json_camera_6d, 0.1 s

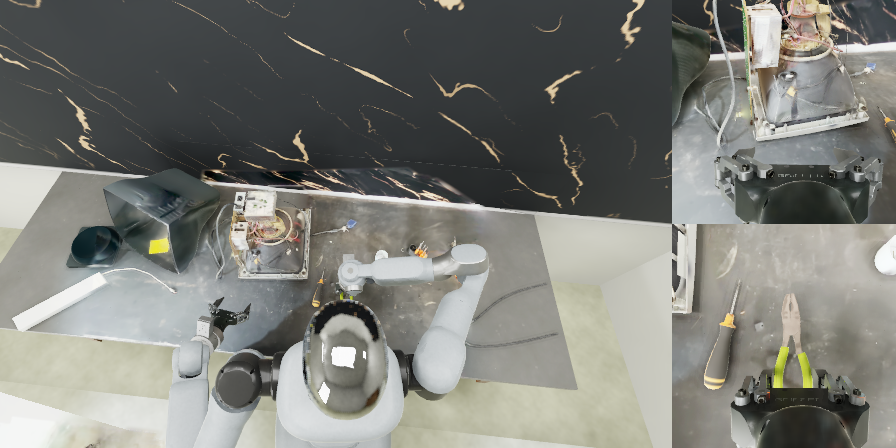R 41 277 1323, -3 39 92, 100 -2 4, 47. L -361 279 1206, 16 -37 92, 97 21 -9, 102. Camera 1347, 2 -51 -86
{"right": {"position": [0.041, 0.277, 1.323], "rotation": [-0.033, -0.919, 0.392, 0.999, -0.020, 0.037], "gripper": 0.047}, "left": {"position": [-0.361, 0.279, 1.206], "rotation": [0.159, -0.907, -0.391, 0.974, 0.210, -0.091], "gripper": 0.102}}

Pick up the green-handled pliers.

{"right": {"position": [0.038, 0.270, 1.314], "rotation": [-0.239, -0.897, 0.373, 0.970, -0.199, 0.143], "gripper": 0.003}, "left": {"position": [-0.362, 0.280, 1.206], "rotation": [0.159, -0.907, -0.391, 0.974, 0.209, -0.090], "gripper": 0.102}}
